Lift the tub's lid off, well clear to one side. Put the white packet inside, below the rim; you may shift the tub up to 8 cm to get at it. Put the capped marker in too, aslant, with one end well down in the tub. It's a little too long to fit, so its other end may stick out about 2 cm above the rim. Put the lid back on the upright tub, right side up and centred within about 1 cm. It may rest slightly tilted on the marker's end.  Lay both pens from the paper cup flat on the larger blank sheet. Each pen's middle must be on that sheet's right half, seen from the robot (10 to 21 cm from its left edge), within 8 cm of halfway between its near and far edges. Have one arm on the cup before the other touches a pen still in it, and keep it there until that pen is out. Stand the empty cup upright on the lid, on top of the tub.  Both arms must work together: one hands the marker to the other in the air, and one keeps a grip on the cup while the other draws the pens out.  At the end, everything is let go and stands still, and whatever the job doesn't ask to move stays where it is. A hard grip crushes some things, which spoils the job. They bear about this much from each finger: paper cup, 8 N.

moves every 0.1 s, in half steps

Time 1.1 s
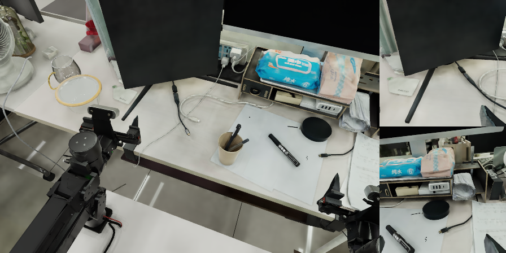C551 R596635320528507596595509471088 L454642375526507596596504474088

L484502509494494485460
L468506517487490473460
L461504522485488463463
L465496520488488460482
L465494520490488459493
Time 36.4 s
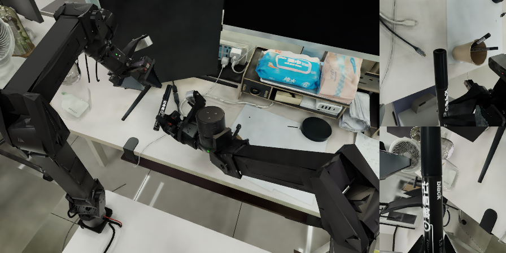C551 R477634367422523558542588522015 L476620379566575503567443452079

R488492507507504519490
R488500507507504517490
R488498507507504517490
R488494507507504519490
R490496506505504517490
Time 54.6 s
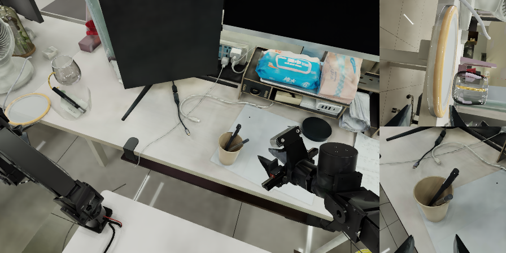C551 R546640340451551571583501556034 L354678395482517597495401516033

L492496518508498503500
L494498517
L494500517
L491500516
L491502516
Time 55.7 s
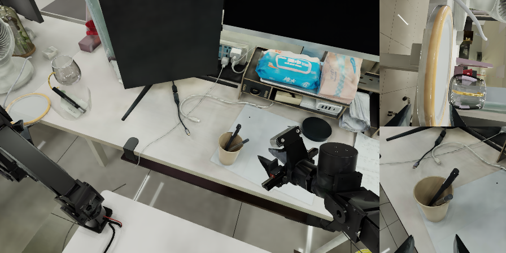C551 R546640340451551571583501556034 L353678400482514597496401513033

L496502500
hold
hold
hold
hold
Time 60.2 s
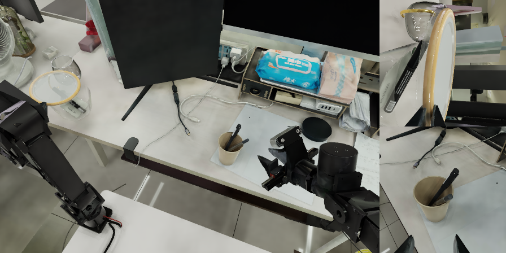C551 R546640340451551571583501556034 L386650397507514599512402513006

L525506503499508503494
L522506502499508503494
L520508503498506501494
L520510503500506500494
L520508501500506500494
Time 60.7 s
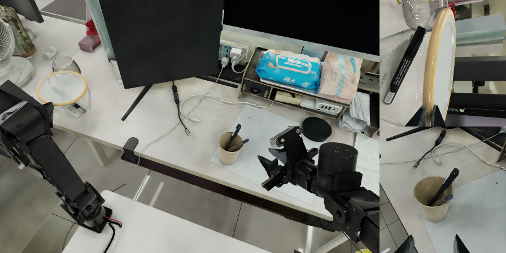C551 R546640340451551571583501556034 L391651398512514598514402513006

L515506500
L509506501
L505502502
L503502501
L503502501
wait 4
L501512497
L499520496
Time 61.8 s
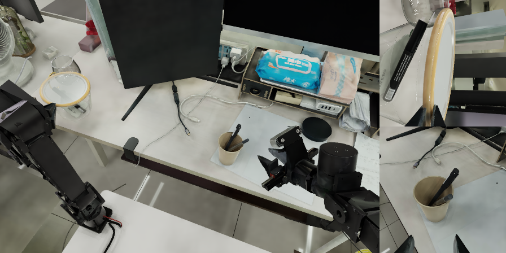C551 R546640340451551571583501556034 L392653398513514598515402512006

L499522496
L497514497
L499512498
L499512498
L499516498
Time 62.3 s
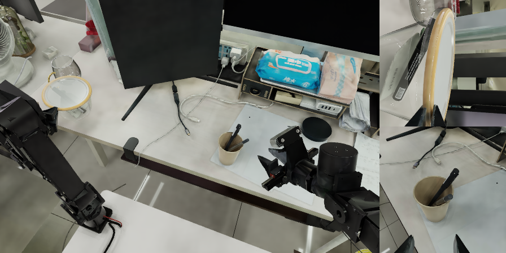C551 R546640340451551571583501556034 L392657397513514598514402512006

L499514498
L499508498
hold
hold
hold
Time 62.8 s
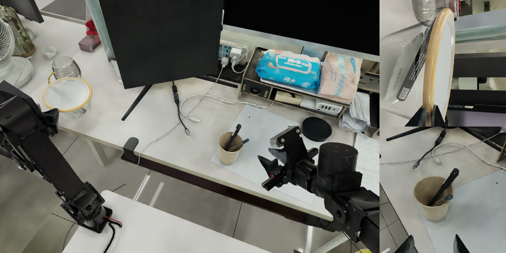C551 R546640340451551571583501556034 L392658397513514598515402512006

hold
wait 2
L500500500500502500540
L500500500500502500540
L498500501500500500540
L498502501499500498532
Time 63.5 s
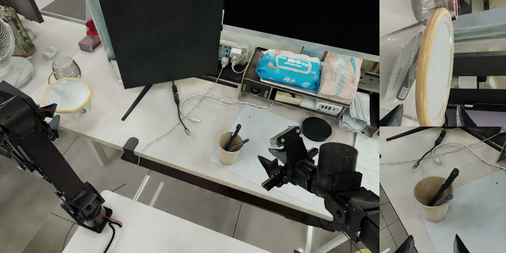C551 R546640340451551571583501556034 L392658397514514598515402512052

L498502501499500498518
L498500501499500498508
hold
hold
hold
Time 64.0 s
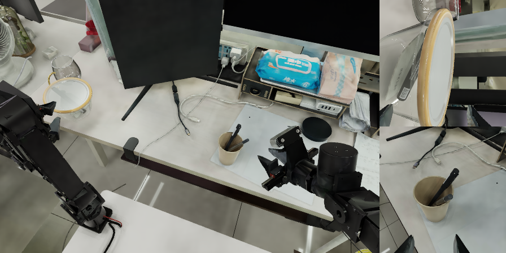C551 R546640340451551571583501556034 L392658397514514598515402512065

L505498474501502502500
L507498448502504506500
L535496454508514514500
L562496473513524521500
L578490486517530526500
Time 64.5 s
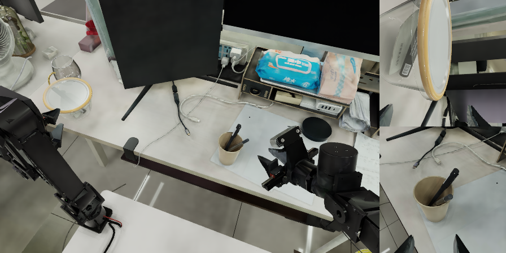C551 R546640340451551571583501556034 L399658389522511597521403506065

L577488488517530527500
L577488488518530529500
L577490488517530527500
L579492488519530527500
L578492486519530525500
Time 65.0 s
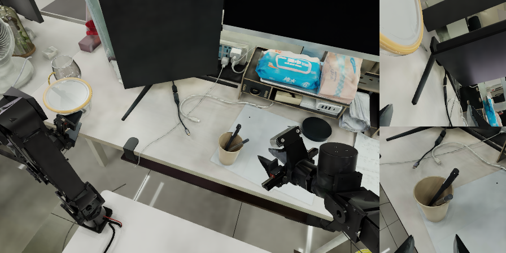C551 R546640340451551571583501556034 L415657386541505591537408489065

L576494487519530525500
L576494487519530525500
L576496487519530525500
L576496487520530524500
L576500485520530522500
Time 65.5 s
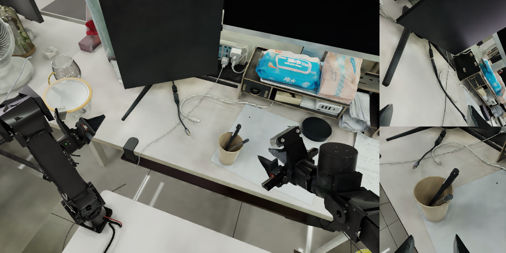C551 R546640340451551571583501556034 L435656382563502578547419465065

L576500485519530520500
L576502485519530520500
L576502485520530518500
L575504483520528518500
L574504485522528517500
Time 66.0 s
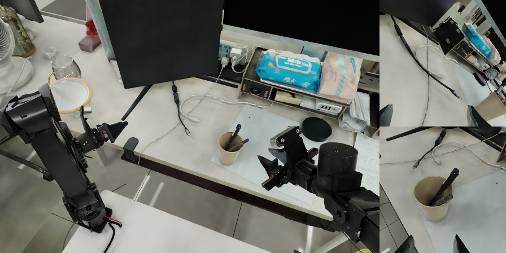C551 R546640340451551571583501556034 L453657378580502560545432442065

L572506486522526517500
L570508487522524517500
L569508485522524517500
L569510485521524515500
L571512484520522513500
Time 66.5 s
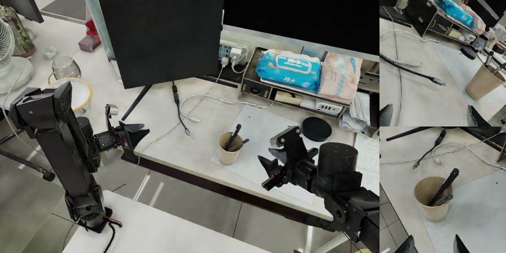C551 R546640340451551571583501556034 L468658374591503542537446424065

L571512484522522513500
L569510483524522512500
L567510484524520512500
L568512481524520512500
L569512483524518512500
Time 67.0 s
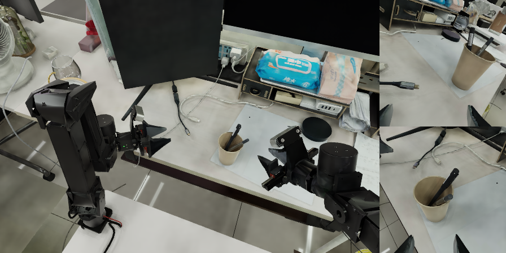C551 R546640340451551571583501556034 L486661368597506522523465409065

L568514481522518511500
L568516481522518511500
L567516480522518511500
L567518480524518512500
L540514488514510509500
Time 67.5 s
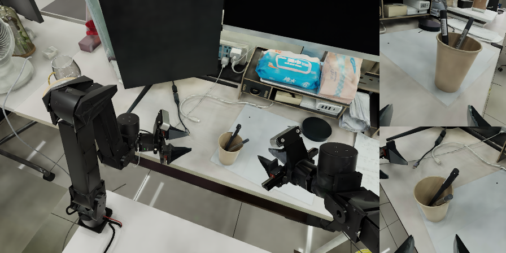C551 R546640340451551571583501556034 L502664363599511507508482402065

L535514490514508507500
L539512489514508507500
L542510485516510507500
L523510493509504505500
L519510494506502504500
